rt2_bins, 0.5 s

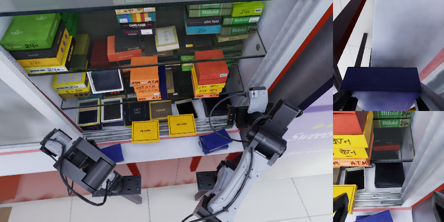R 193 -271 314, 85 2 -53, 3 -100 2, 98. L 117 311 54, 9 -37 -92, 97 24 0, 68. Camera -147 15 896, 50 -2 -87, -5 -100 -1

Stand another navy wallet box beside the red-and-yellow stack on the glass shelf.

0 128 128 128 128 128 128 0 128 129 132 135 126 121 105
